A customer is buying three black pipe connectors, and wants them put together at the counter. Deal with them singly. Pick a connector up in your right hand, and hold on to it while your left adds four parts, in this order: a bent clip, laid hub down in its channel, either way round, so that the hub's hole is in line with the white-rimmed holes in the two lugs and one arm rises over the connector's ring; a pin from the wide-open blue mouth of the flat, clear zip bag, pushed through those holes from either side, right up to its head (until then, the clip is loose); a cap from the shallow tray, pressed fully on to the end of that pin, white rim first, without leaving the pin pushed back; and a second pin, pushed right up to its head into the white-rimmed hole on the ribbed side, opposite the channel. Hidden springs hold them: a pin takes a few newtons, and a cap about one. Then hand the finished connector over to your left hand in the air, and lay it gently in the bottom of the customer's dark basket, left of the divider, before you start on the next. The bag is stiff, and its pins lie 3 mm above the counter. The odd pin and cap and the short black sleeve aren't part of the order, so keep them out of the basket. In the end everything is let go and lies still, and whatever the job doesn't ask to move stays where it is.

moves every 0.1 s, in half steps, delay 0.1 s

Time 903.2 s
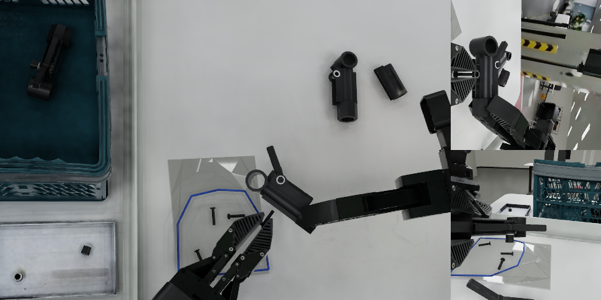C569 R571680287411542484540591514030e630608236 L560683286564512576576475440007e471623195

hold
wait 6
L500500502500500498494
hold
L502498502
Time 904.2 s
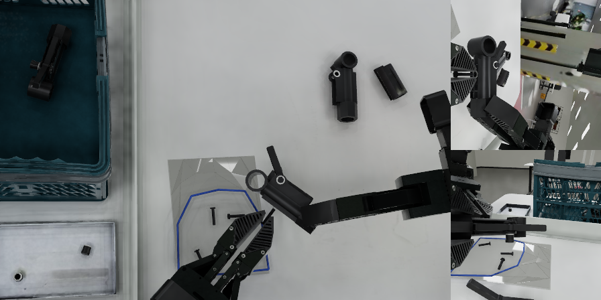C569 R571680287411542484540591514030e630608236 L560683287564512576576475439007e471623195

L503496505
L505496507
L503496509
L501496506
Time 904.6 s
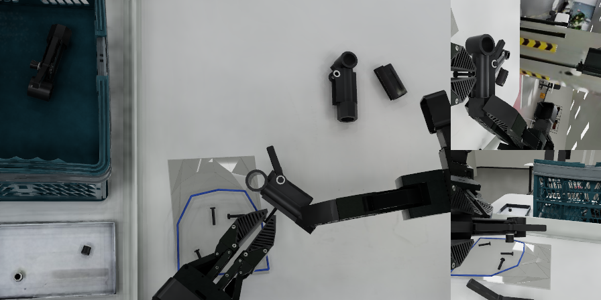C569 R571680287411542484540591514030e630608236 L561683287565511575575475439007e472623196

L501496506
L501496506
L499496504
L499496504
L499496504
L499496504
L499496504
L499496504
L499496504
L498498500
L494500497
L493500495
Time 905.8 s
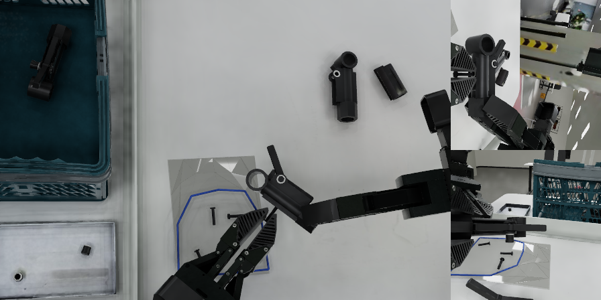C569 R571680287411542484540591514030e630608236 L561683288565511575575475439007e472623196

L493502495
L495502495
L499504494
L499504496
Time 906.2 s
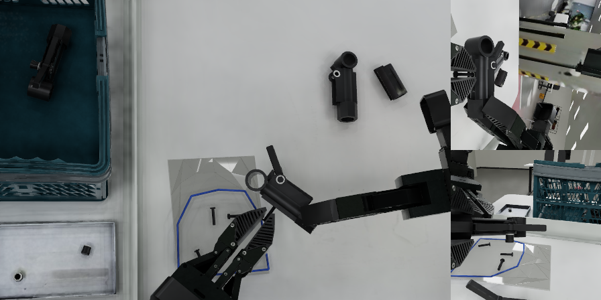C569 R571680287411542484540591514030e630608236 L560682288564511576576475439007e472623196

L500502498
L502500500
L504500501
L504500503
L504500503
L502500502
L502500502
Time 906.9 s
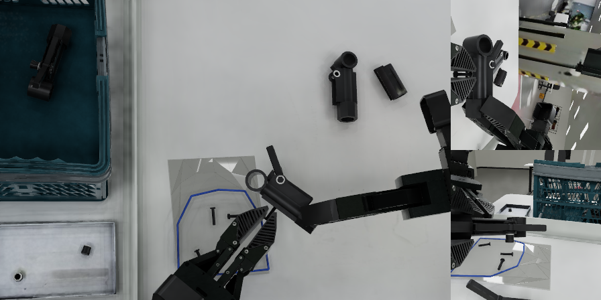C569 R571680287411542484540591514030e630608236 L561682288564511576575475439007e472623196

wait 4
L500500500
L502500502
L505496507
L508494513
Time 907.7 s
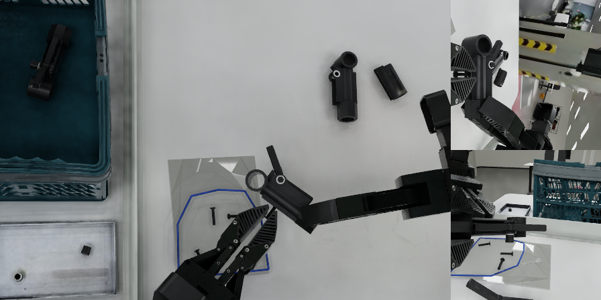C569 R571680287411542484540590514030e630608236 L561682289565511576575475439007e472623196

L508492513
L505494509
L500498500
L497500495
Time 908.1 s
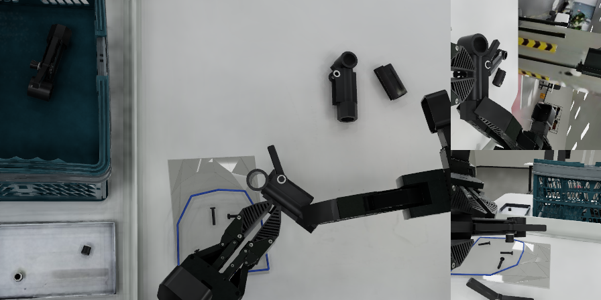C569 R571680287411542484540590514030e630608236 L562682290565511576575475439007e473623197

L496500497
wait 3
L498500498502500500514
L498500498502500500507
L499502496500500500505
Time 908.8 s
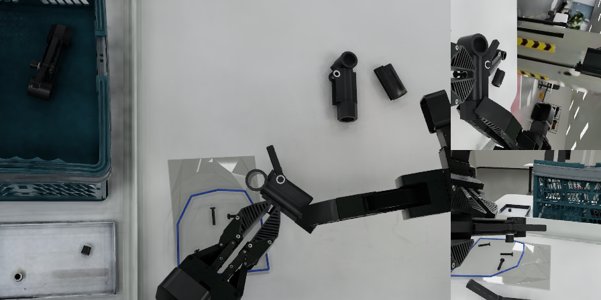C569 R571680287411542484540591514030e630608236 L561681290564511576576476439011e473623197

L499504492
L496510487
L492516483
L496526483
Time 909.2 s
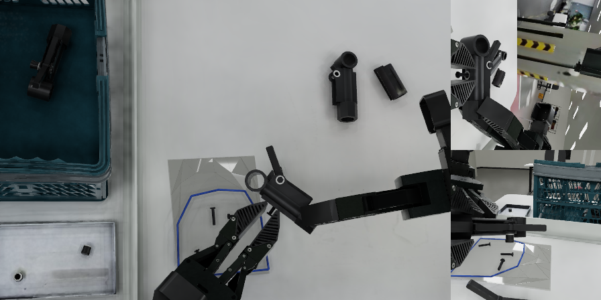C569 R571680287411542484540591514030e630608236 L561682289564510576576476439014e473623196

L504532484
L504528488
L499520492
L498508500500498500487
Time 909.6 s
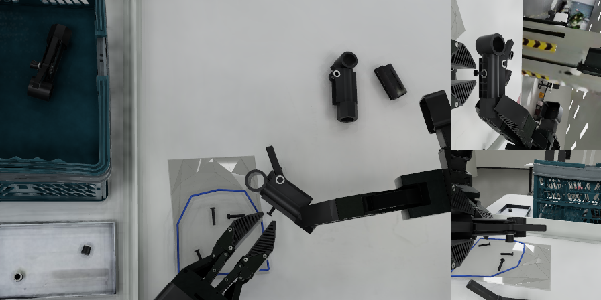C569 R571680287411542484540591514030e630608236 L561687287565511576575476439014e477625195

L504502503500500500487
L507498505500500500492
L509496509
L510492516
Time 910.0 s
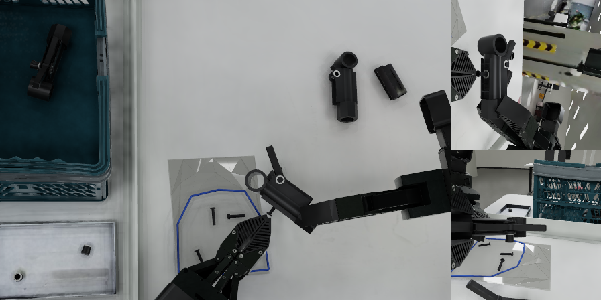C569 R571680287411542484540591514030e630608236 L561687287564511576576476439000e478625195

L511490518
L511488520
L511488518
L506492513
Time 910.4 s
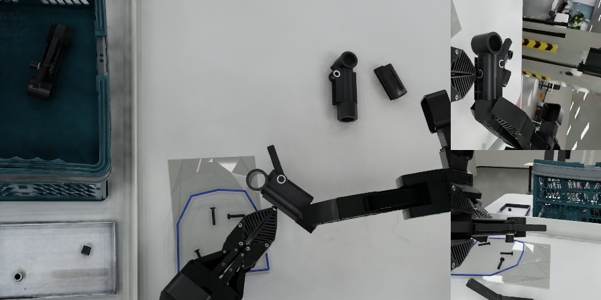C569 R571680287411542484540590514030e630607236 L563687289564511576576476439000e479625197

L504494511
L503492509
L503492509
R496498497 L501492508
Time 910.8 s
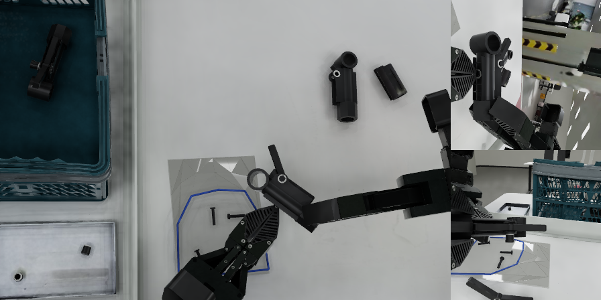C569 R571680288411542485541590514030e630607236 L564687290564511576576476439000e479625197

R496498497 L501492508
R496498497 L501492508
R496498497 L501492508
R496498497 L501492508
R496498497 L501492508
R496498497 L496496499
R496498497 L491500493
R502498498502494500490 L481508477
R508500499506488499490 L475516464498502502500
R529496508521470495490 L487512466493506509540
